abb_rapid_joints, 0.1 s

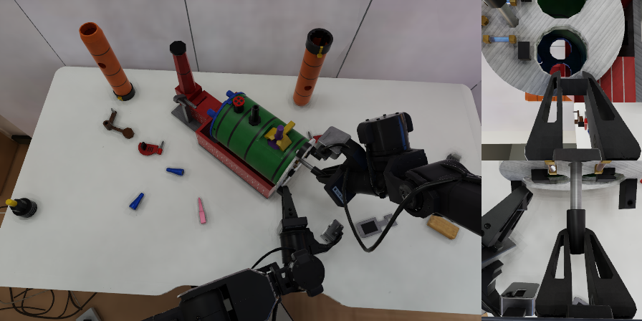R joints 19 116 -63 10 18 -27, 370 -150 136, 33 43 -84, 78 -63 -1, 15. L joints -67 167 -85 -83 75 89, 347 -79 74, 99 14 1, 1 -1 -100, 20. Camera 146 11 729, 39 1 -92, 4 -100 0
T_ROB_R: MoveAbsJ [19.1,116.4,-63.5,10.2,17.8,-26.9], vmax, fine, tool0;
T_ROB_R: g_MoveTo 14.8;
T_ROB_L: MoveAbsJ [-66.9,166.8,-84.8,-82.7,74.8,89.2], vmax, fine, tool0;
T_ROB_L: g_MoveTo 20.0;

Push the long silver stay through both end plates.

T_ROB_R: MoveAbsJ [20.1,117.4,-65.5,10.5,17.1,-26.0], vmax, fine, tool0;
T_ROB_R: g_MoveTo 0.0;
T_ROB_L: g_MoveTo 0.3;
